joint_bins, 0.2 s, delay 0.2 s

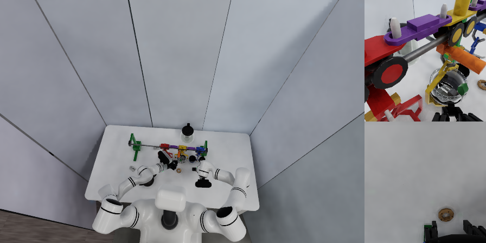R joints 49 93 -151 -84 38 60 -105, 377 -157 53, 34 1 -94, -4 100 0, 50. L joints -24 -111 125 82 150 39 -179, 403 8 84, 49 -50 -71, -71 -70 0, 12. Camera -103 -35 1409, 54 1 -84, 6 -100 3

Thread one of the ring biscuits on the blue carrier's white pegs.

128 133 127 138 127 124 128 217 125 130 133 125 127 124 123 0
